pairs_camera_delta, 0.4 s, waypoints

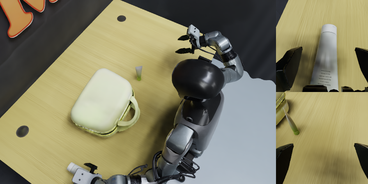R 204 -233 991, -86 6 51, 25 -82 52, 82. L -236 341 821, -73 -4 69, 40 -83 38, 76. Camera 967, 0 -46 -89

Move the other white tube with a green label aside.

R: position x=-45 y=+43 z=+71 rotation rx=+2.1 ry=-3.3 rz=-1.5 | L: grip=+1
